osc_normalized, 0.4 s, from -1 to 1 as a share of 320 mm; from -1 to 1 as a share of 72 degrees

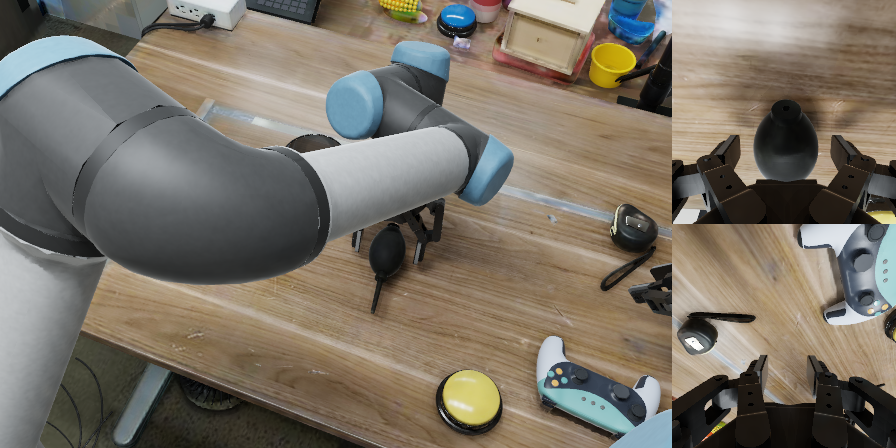R 559 -232 162, 24 41 -88, -86 51 0, 36. L 576 104 28, -47 -5 -88, 11 -99 -1, 79. Camera 34 -19 870, 54 20 -81, 35 -94 0

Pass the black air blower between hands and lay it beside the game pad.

[0.000, 0.000, 0.000, 0.000, 0.000, 0.000, 0.16, -0.001, -0.001, 0.002, 0.000, 0.000, 0.000, 0.80]
